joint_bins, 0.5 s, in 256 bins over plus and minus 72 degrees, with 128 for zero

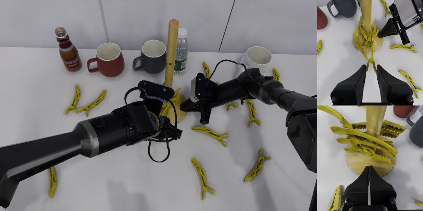R joints 8 124 -82 59 53 -118, 416 -82 23, 7 72 -69, 100 -7 3, 0. L joints -54 101 -73 25 45 -51, 305 5 113, 45 -16 -88, -32 -95 1, 23. Camera 1 4 695, 53 0 -85, 2 -100 2

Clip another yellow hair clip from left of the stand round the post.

128 128 128 128 128 128 0 136 143 106 122 132 141 0
